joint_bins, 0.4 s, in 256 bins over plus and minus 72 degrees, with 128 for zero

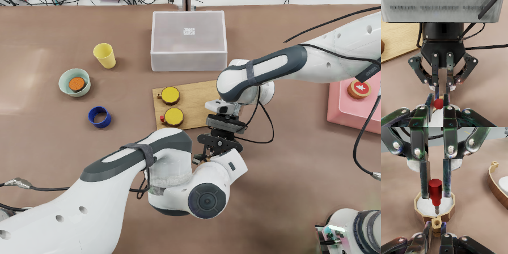R joints 8 45 34 -114 22 119 -140, 235 -99 22, -79 22 -58, 27 96 1, 14. L joints -116 36 40 -118 9 159 -77, 217 -92 95, 48 -13 -87, -27 -96 0, 13. Camera 19 -15 867, 37 1 -93, 0 -100 0

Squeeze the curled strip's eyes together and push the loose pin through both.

128 128 128 128 128 128 128 0 130 130 127 129 127 130 128 0
